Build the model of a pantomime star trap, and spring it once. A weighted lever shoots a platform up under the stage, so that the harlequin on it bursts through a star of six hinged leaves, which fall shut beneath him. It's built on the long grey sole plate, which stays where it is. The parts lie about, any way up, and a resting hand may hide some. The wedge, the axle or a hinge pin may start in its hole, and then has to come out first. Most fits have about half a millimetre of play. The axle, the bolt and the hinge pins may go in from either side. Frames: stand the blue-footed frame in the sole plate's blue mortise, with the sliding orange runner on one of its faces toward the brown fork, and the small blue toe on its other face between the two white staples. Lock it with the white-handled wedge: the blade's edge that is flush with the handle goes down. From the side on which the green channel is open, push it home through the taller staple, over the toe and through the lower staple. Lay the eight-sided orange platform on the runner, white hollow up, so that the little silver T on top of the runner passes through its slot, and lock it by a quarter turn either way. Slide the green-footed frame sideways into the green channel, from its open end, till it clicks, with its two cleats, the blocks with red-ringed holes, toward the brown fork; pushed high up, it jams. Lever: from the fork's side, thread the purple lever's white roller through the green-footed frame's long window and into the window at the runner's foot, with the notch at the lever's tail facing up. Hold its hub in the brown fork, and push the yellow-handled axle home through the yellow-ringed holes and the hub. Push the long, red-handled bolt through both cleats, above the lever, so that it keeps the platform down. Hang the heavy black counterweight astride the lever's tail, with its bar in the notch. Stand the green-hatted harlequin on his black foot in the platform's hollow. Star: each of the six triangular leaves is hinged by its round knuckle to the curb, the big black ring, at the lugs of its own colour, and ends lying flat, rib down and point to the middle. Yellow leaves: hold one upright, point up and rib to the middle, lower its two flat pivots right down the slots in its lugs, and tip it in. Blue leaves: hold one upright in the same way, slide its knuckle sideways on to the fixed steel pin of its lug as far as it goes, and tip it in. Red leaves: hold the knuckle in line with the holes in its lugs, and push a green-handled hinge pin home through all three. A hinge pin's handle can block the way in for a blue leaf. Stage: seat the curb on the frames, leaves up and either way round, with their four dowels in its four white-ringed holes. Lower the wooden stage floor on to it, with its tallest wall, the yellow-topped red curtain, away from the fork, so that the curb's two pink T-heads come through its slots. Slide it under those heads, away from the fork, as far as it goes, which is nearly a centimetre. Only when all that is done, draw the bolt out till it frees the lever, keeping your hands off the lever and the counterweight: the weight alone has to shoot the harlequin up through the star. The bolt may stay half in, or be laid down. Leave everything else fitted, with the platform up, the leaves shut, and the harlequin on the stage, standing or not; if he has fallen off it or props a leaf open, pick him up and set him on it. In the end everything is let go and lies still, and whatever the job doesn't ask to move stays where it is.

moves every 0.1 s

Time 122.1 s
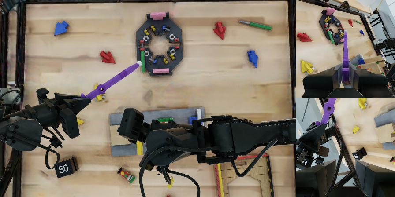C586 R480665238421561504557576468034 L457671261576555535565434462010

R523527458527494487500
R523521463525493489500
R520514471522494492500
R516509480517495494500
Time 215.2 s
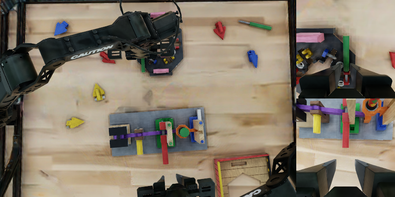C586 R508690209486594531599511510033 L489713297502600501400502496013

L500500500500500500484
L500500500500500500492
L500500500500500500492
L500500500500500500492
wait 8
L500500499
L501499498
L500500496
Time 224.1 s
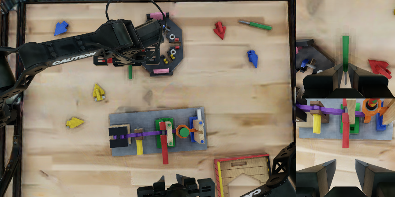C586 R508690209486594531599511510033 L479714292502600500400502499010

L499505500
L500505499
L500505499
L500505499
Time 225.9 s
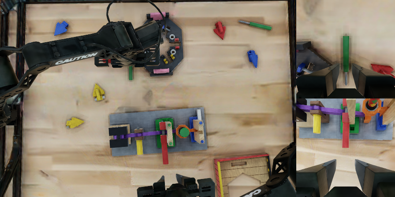C586 R508690209486594531599511510033 L479717291503600498400503499024

hold
hold
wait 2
L501491500
L500482501
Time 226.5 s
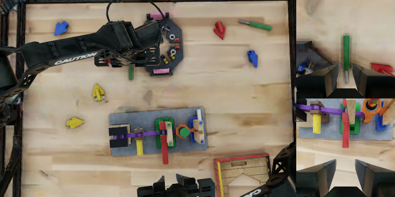C586 R508690209486594531599511510033 L479715292503600499400503499025

L504477500501506497500
L505476498502512494500
L508483497503516492500
L508489498503517491500
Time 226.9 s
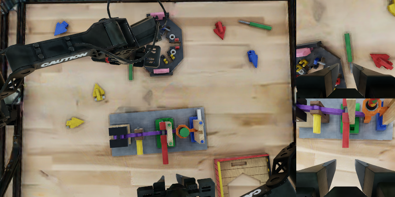C586 R508690209486594531599511510033 L481707291511599500402511515025

L508495497504518491500
L509496497504518491500
L508497497505517491500
L508497497505517491500
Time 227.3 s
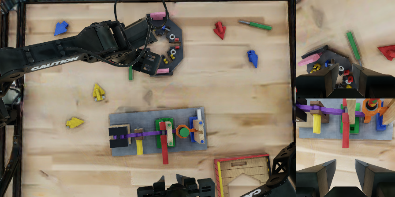C586 R508690209486594531599511510033 L484706290524597502410521539025

L507497497506518492500
L507497496507518492500
L507497496507517492500
L506497496507517492500
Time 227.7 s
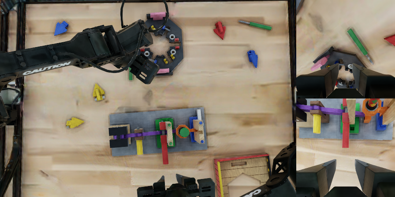C586 R508690209486594531599511510033 L487704289535594503425526561025

L506496496508516492500
L505495496509516492500
L505495496509516492500
L504494495509517492500
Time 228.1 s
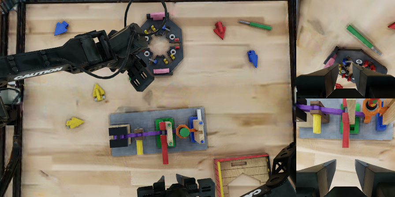C586 R508690209486594531599511510033 L489703287546588504444526579025

L503495495510516492500
L504494495510516492500
L504494495511515492500
L503494494511515492500
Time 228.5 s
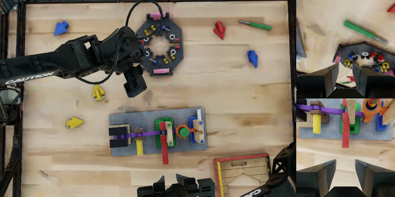C586 R508690209486594531599511510033 L490701286556583504463520591025

L502495495511515492500
L503495495511515492500
L505496494512514493500
L507498494513513492500
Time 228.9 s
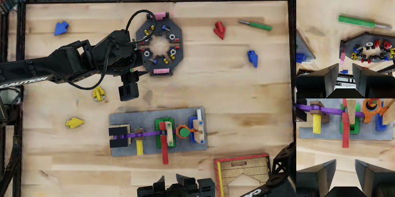C586 R508690209486594531599511510033 L492699284567574504487507599025

L508502496509509495500
L508505499504504498500
L507505500
L505505500500501499500
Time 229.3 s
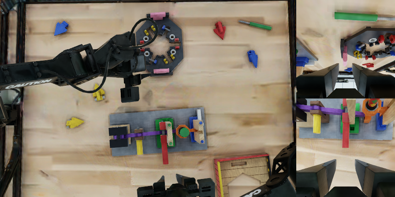C586 R508690209486594531599511510033 L495701283569572504493501600025

L505504499
L505503499501501499500
L504503500
L504503500501501500500
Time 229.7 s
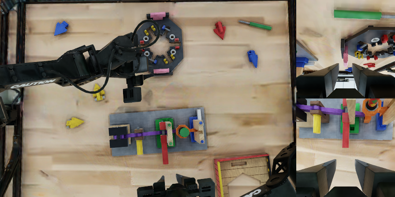C586 R508690209486594531599511510033 L496702283570571503494501600025

L503503500
L502501500
hold
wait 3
L502502500
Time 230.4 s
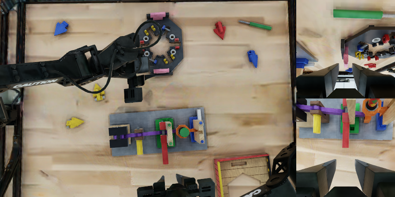C586 R508690209486594531599511510033 L497702283570571503495500600025

L503503500
L504504501
L503503501
L503503500501500499500
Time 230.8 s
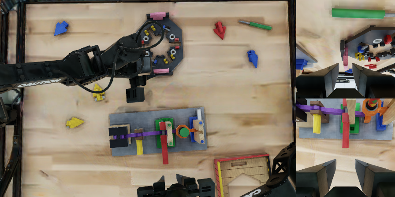C586 R508690209486594531599511510033 L498704283570571503495500600025

L503503500
L503504500
L503503500
L503503500
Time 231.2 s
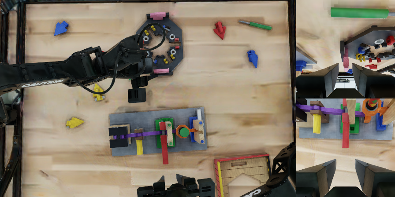C586 R508690209486594531599511510033 L499705283571571504495499600025

L503503501
L503504501
L503503501
L503502500
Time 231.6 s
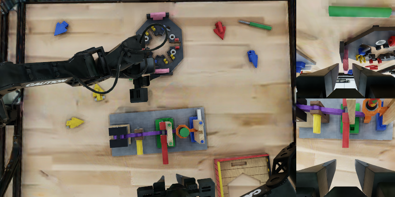C586 R508690209486594531599511510033 L501706283571571504495499600025

L503503500
L504504500
L503502500
hold
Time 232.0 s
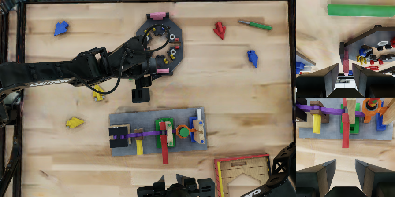C586 R508690209486594531599511510033 L502707283571571504495499600025

hold
L500500500500500500475
L500500500500500500475
L500500500500500500486
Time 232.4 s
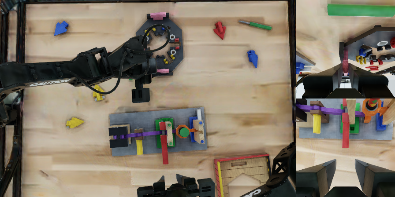C586 R508690209486594531599511510033 L502707283571571504495499600010

L500500500500500500491
L500500500500500500491
L500500500500500500491
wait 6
R503494497499500501500
R511477489497500505500
R523458481493500509500
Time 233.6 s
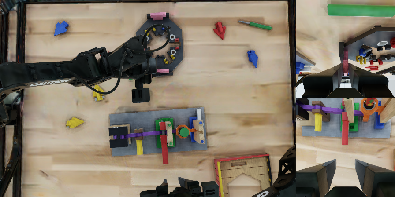C586 R511684206482594528598516510033 L502707283571571504495499600010

R535445477490500512500
R543440478488500513500
R547441483487500513500
R547449489487500511500
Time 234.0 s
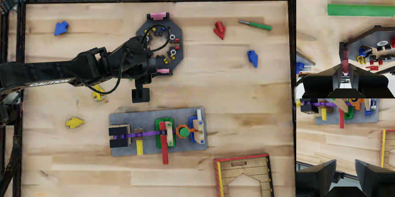C586 R525663198467593515594533507033 L502707283571571504495499600010

R539461495489500508500
R525477498492500505500
R510491499497500502500
R502499500
